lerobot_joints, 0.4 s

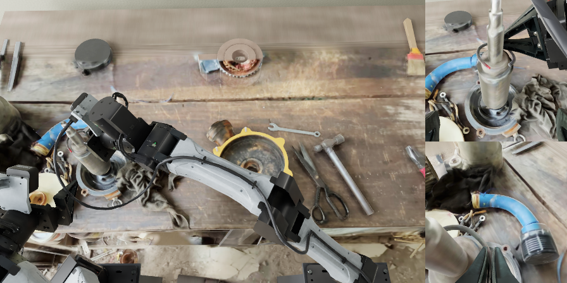R joints 62 144 143 -29 -4 5, 314 303 213, 35 80 -49, 88 -46 -11, 6. L joints 59 36 53 -74 54 50, 177 341 260, 86 -14 -49, -15 -99 2, 90. Camera -3 9 870, 40 1 -92, 0 -100 -2
{"right_j1.pos": 61.9, "right_j2.pos": 144.1, "right_j3.pos": 143.1, "right_j4.pos": -28.7, "right_j5.pos": -3.5, "right_j6.pos": 4.9, "right_grip.pos": 6, "left_j1.pos": 59.3, "left_j2.pos": 35.7, "left_j3.pos": 52.8, "left_j4.pos": -74.1, "left_j5.pos": 54.2, "left_j6.pos": 50.1, "left_grip.pos": 92}

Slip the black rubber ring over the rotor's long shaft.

{"right_j1.pos": 61.8, "right_j2.pos": 143.9, "right_j3.pos": 143.3, "right_j4.pos": -29.1, "right_j5.pos": -3.6, "right_j6.pos": 4.9, "right_grip.pos": 21, "left_j1.pos": 59.3, "left_j2.pos": 35.7, "left_j3.pos": 52.8, "left_j4.pos": -74.1, "left_j5.pos": 54.2, "left_j6.pos": 50.1, "left_grip.pos": 92}
